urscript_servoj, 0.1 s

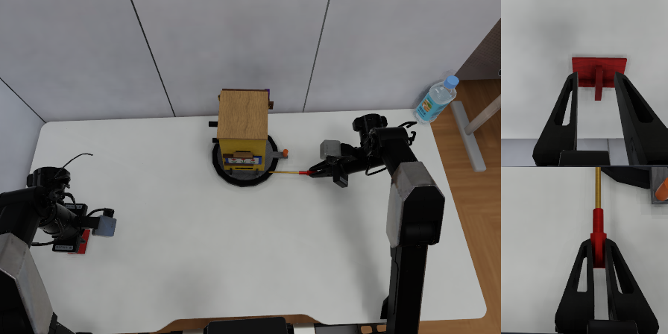R joints 1 136 -116 63 50 -81, 430 -192 63, 6 77 -64, 100 -9 -1, 13. L joints 11 106 -82 60 2 105, 292 390 68, 4 6 -100, -100 8 -4, 32. Camera 72 -12 879, 42 -1 -91, -5 -100 -1
servoj([0.0204, 2.3763, -2.0315, 1.0979, 0.8745, -1.4210]) # right
rq_move(221) # right
servoj([0.1887, 1.8487, -1.4238, 1.0473, 0.0341, 1.8265]) # left
rq_move(172) # left

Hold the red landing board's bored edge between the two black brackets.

rq_move(255) # right
servoj([0.2244, 1.8680, -1.4384, 1.0476, 0.0781, 1.8652]) # left
rq_move(171) # left
